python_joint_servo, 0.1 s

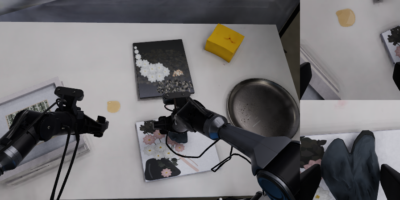R joints 44 99 -52 -10 39 41, 275 -130 55, 21 2 -98, 6 -100 -1, 73. L joints -27 77 -47 -15 40 2, 267 139 147, 34 -32 -88, -31 -93 22, 100. Camera 1 3 860, 42 -6 -91, -5 -100 4
right.servo_j([0.765, 1.721, -0.909, -0.172, 0.682, 0.723])
right.gripper.move(0.073)
left.servo_j([-0.472, 1.339, -0.819, -0.263, 0.690, 0.027])
left.gripper.move(0.100)

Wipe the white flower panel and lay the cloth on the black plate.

right.servo_j([0.882, 1.783, -1.006, -0.197, 0.737, 0.834])
right.gripper.move(0.062)
